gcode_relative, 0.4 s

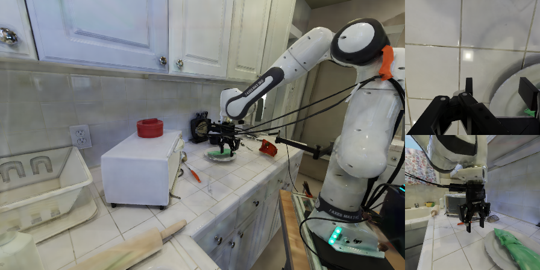R 449 -193 88, -6 -3 -100, 92 -38 -4, 60. Camera 326 628 448, 30 -90 -30, -94 -33 6

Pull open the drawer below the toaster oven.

G91 G1 X-12.4 Y49.1 Z-1.4 A-0.5 B0.7 C10.9 S59.8
